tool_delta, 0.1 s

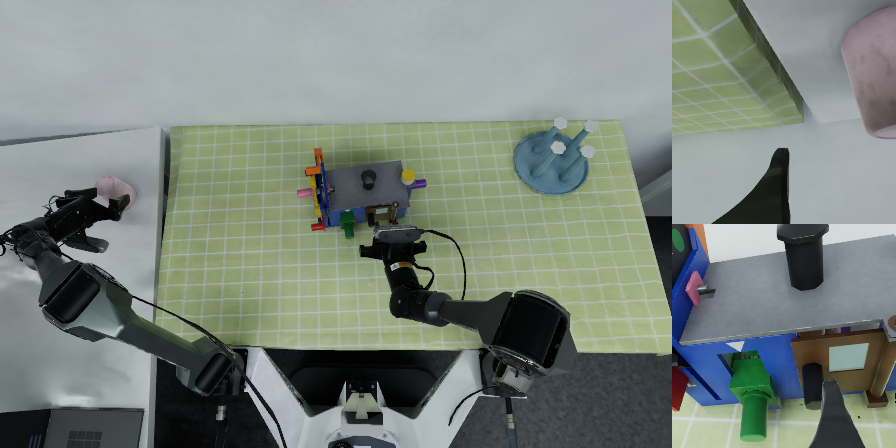R 63 894 305, -15 50 86, 99 14 9, 33. L -595 883 389, 14 70 71, -98 -3 22, 79. Camera 999, -5 94 33, 100 6 0

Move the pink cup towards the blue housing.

R500500500500500500499 L507521504496501494501
